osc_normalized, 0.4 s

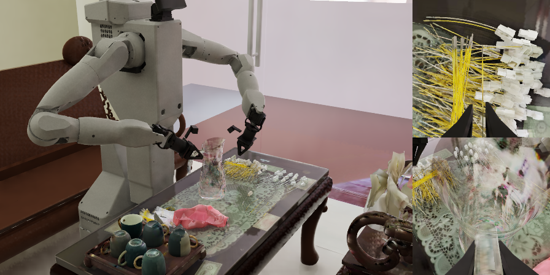R 354 -86 191, 52 65 -55, 79 -62 1, 19. L 356 255 94, -38 -5 -92, -12 99 0, 13. Camera 1363 -1508 912, -53 77 -34, 82 57 0

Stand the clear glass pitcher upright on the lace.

[0.003, 0.006, 0.012, 0.010, -0.029, 0.011, -0.23, 0.000, 0.000, 0.000, 0.000, 0.000, 0.000, 0.69]
